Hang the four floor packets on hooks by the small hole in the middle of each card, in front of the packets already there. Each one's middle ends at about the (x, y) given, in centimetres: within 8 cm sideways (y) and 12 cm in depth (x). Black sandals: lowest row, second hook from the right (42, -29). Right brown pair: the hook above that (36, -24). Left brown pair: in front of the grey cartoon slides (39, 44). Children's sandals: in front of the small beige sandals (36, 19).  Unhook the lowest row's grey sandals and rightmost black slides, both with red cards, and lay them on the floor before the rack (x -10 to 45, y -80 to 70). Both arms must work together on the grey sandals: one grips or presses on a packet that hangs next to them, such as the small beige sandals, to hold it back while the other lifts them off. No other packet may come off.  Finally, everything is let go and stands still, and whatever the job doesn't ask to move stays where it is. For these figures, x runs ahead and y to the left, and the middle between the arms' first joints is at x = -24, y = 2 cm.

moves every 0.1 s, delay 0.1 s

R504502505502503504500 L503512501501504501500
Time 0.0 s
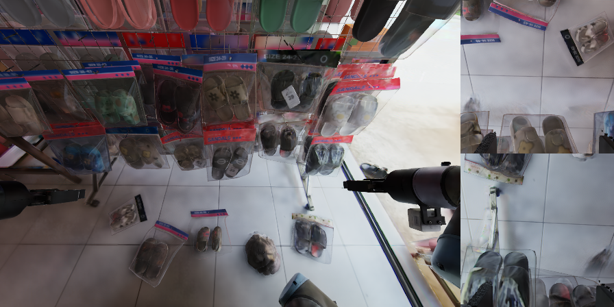C552 R598611310498588548400500495087 L390609298499587548400501497087

R508504509504505508500 L506525501501508503500
R514507516506509513500 L512548502502516506500
R517509520507511516500 L515560503503520507500
R520510523508513518500 L516571504503523508500
R520510523508513518500 L517571504503523508500
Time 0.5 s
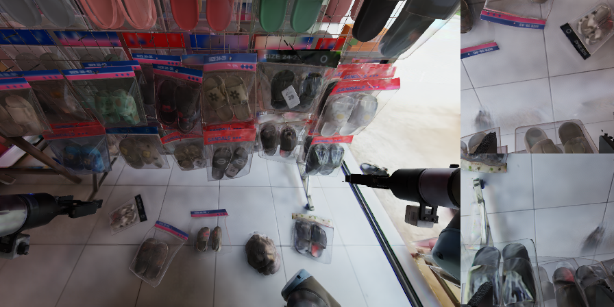C552 R602613315489583555401484505087 L394627299503586551402493517087

R520510522508512517500 L517572504503524509500
R519510522508512517500 L518573504503524509500
R520510522508512518500 L518573504503524509500
R519509522508512518500 L518573503503524508500
R520509522508512518500 L517573503503525508500
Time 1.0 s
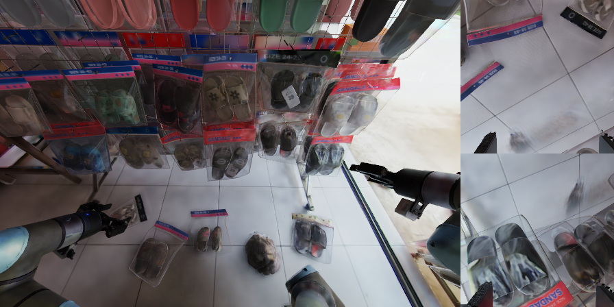C552 R611618326480570568412456520087 L402660301511584553417479551087

R519509522508513518500 L517574503503524508500
R520510522508513518500 L517574503503524509500
R520510522508513518500 L517574503503524509500
R520510522509512518500 L517573503503524509500
R520510522509512518500 L517574503503524509500
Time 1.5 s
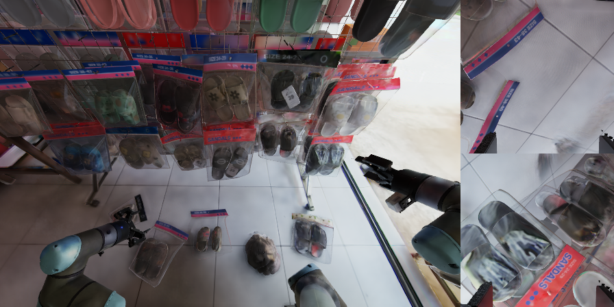C552 R620621336477554581433431528087 L409693303520584551445466576087

R520510521508512518500 L517574502503524509500
R520509521508512518500 L517574502503524509500
R520509521508512518500 L517574502503524508500
R520510522508512518500 L518573503503524508500
R520510522508512518500 L518574503503524508500
